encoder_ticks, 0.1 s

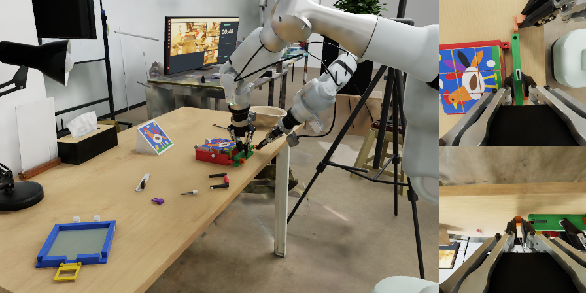R joints 22 49 -81 116 -61 -9 -71, 533 -118 23, 70 -4 -71, 5 100 -1, 13. L joints -46 -80 104 -69 -69 25 47, 555 -17 24, 0 -24 -97, -100 5 -1, 14. Camera 121 1120 484, 40 -86 -33, -91 -42 0
2298,2607,1130,3367,1350,1944,1244,13,1530,1140,3235,1263,1260,2332,2583,14

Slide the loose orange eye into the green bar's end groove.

2304,2614,1121,3365,1355,1936,1246,0,1530,1140,3235,1263,1260,2332,2583,0
